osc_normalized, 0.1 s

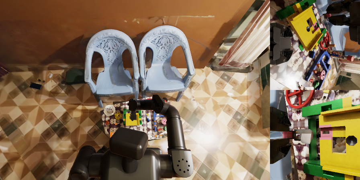R 498 8 102, 34 2 -94, -2 100 1, 16. L 249 30 87, 68 -53 -50, -61 -79 0, 0. Camera 35 -27 1405, 43 2 -90, 2 -100 -1

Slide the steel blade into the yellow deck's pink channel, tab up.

[-0.004, 0.000, 0.001, 0.007, -0.003, 0.001, 1.00, 0.000, 0.000, 0.000, 0.000, 0.000, 0.000, 1.00]
